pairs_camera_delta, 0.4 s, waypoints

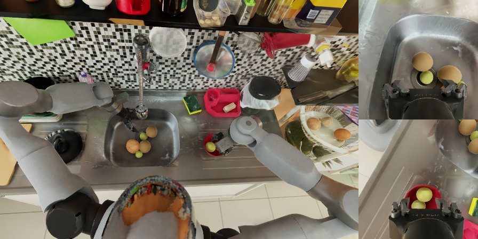R 175 130 968, -17 31 94, -53 -83 17, 61. L -228 29 1115, 38 47 80, 16 82 -55, 90. Camera 1113, 11 -49 -87

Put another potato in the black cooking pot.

R: position x=+0 y=+0 z=+0 grip=+2 | L: position x=+35 y=+10 z=+17 rotation rx=+0.9 ry=+2.7 rz=-2.0 grip=-1
